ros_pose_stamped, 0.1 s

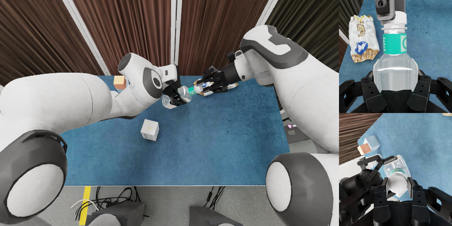R 595 -111 213, -11 76 -64, -31 -64 -71, 34. L 583 -34 147, 9 -63 -77, -99 -14 0, 60. Camera 190 7 873, 38 2 -92, 7 -100 1
right_pose: {position: {x: 0.5950, y: -0.1108, z: 0.2131}, orientation: {x: -0.898, y: 0.120, z: 0.114, w: 0.408}}
right_gripper: {position: 0.0335}
left_pose: {position: {x: 0.5825, y: -0.0339, z: 0.1469}, orientation: {x: 0.709, y: -0.618, z: 0.257, w: 0.223}}
left_gripper: {position: 0.0596}

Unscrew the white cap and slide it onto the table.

right_pose: {position: {x: 0.5951, y: -0.1124, z: 0.2121}, orientation: {x: -0.902, y: -0.089, z: 0.016, w: 0.421}}
right_gripper: {position: 0.0004}
left_pose: {position: {x: 0.5828, y: -0.0338, z: 0.1469}, orientation: {x: 0.709, y: -0.618, z: 0.257, w: 0.223}}
left_gripper: {position: 0.0195}
